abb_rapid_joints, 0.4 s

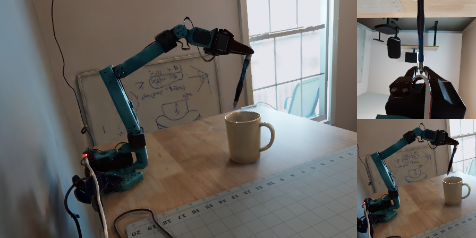R joints 14 -14 -9 45 -82, 288 -75 235, 90 -22 -38, 20 98 -8, 11. Camera -61 -523 274, 34 89 -29, 91 -39 -14
MoveAbsJ [13.6,-13.6,-9.5,44.9,-82.4], vmax, fine, tool0;
g_MoveTo 10.8;

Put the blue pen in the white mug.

MoveAbsJ [16.6,-15.6,-6.6,41.4,-85.1], vmax, fine, tool0;
g_MoveTo 0.0;
